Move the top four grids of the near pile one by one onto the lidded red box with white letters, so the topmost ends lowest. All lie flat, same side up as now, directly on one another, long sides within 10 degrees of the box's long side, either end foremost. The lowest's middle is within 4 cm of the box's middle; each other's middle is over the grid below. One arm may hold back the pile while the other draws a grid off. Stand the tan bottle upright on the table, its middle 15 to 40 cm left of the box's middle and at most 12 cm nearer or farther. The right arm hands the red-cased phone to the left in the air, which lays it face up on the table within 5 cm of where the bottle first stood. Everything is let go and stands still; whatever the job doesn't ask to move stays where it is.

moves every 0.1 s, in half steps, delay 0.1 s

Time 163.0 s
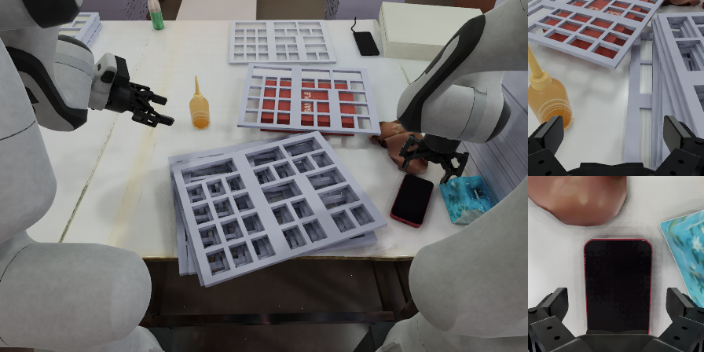C548 R602664393500600500587499450085e579515321 L438640430576558530536500407085e428523331

R502560504
R500544504
R500536502
R502518502
R500508502
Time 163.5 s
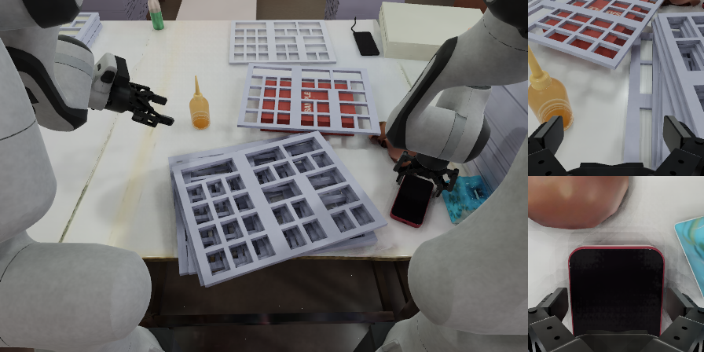C548 R603676393501600499587499450085e579521333 L438640430576558530536500407085e428523331

R500500502500500502466
R500500500500500502466
R500500500500498502470
R500500500500498500474
R500470500500500500474
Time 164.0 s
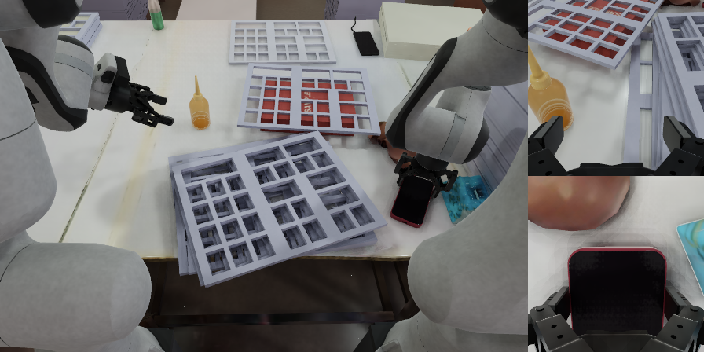C548 R603677393500600500587500450077e579521333 L438640430576558530536500407085e428523331

R500440500500500500474
R498442500
R498444496
R500446496
R500430498
